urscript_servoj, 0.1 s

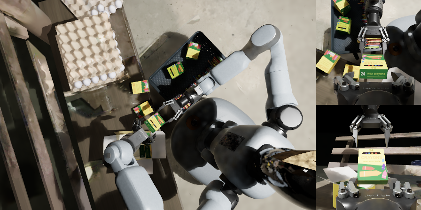R joints -163 -45 84 112 64 38 2, 387 112 153, 25 97 6, 97 -25 1, 66. L joints 86 59 -41 -101 -78 -8 66, 403 175 233, -8 -42 -90, -98 22 -2, 86. Camera 404 111 1242, 3 -4 -100, -78 -63 0
servoj([-2.8514, -0.7856, 1.4727, 1.9601, 1.1245, 0.6655, 0.0383]) # right
rq_move(89) # right
servoj([1.5076, 1.0232, -0.7183, -1.7542, -1.3568, -0.1310, 1.1453]) # left
rq_move(41) # left

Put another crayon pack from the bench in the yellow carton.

rq_move(130) # right
servoj([1.5299, 1.0303, -0.7201, -1.7802, -1.3514, -0.1299, 1.1070]) # left
rq_move(40) # left
